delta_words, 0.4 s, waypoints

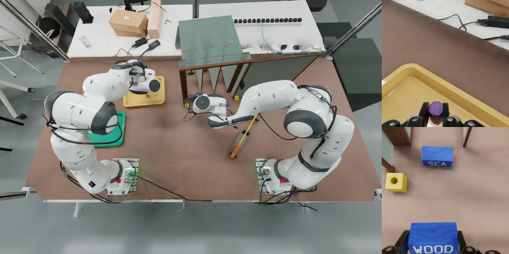R 37 974 448, -4 95 30, 99 0 15, 56. L -385 926 684, -50 64 58, 75 -2 66, 17. Camera 1051, -1 95 32, 100 2 0

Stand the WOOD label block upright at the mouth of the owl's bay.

R right 56 up 13 away 37 tipaway 14 cw 1 tipleft 2 close 41 L right 0 tipaway 0 close 17
